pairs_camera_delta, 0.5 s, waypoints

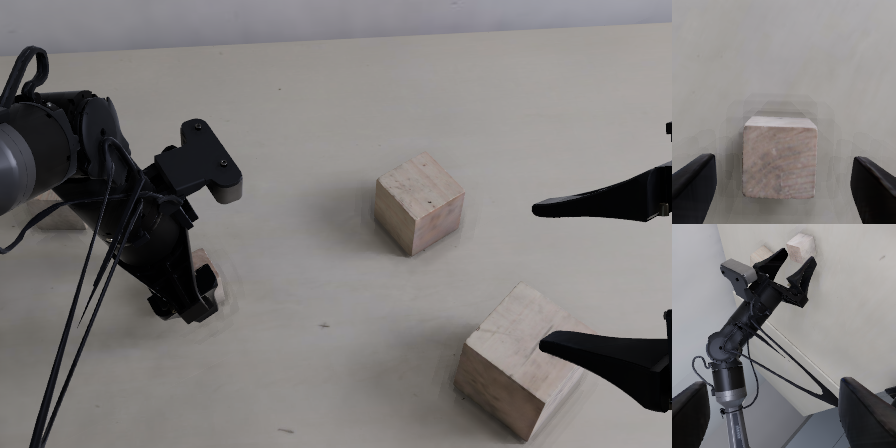R 126 28 467, -78 -3 63, 10 98 17, 69. L -135 44 757, 22 47 85, 52 69 -51, 74. Camera 686, 0 -59 -81

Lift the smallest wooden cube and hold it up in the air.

R: position x=-13 y=-7 z=+0 rotation rx=-5.1 ry=-4.0 rz=+2.5 grip=-1 | L: position x=+4 y=+5 z=+16 rotation rx=+0.9 ry=-0.1 rz=-0.3 grip=-1
